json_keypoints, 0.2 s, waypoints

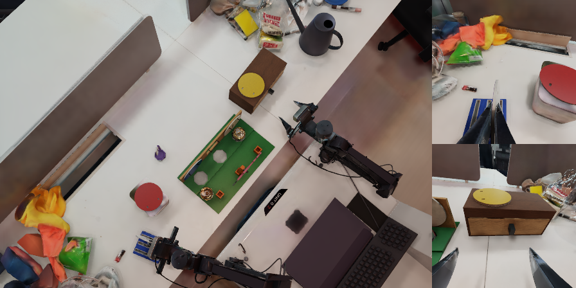R 239 -310 118, 97 -7 -24, -4 -99 12, 88. L 305 436 147, 87 32 -38, 34 -94 0, 4. Camera 152 249 1498, 16 -18 -97, -76 -65 0
{"right": {"points": [123.0, -302.1, 146.2, 241.6, -257.0, 111.3, 237.0, -363.9, 124.2]}, "left": {"points": [201.3, 397.9, 193.0, 309.5, 424.6, 146.9, 301.3, 447.1, 146.9]}}

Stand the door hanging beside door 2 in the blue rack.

{"right": {"points": [123.0, -302.1, 146.3, 241.6, -257.0, 111.4, 237.1, -363.9, 124.3]}, "left": {"points": [201.5, 396.1, 186.7, 309.1, 424.6, 140.7, 302.3, 443.4, 140.7]}}
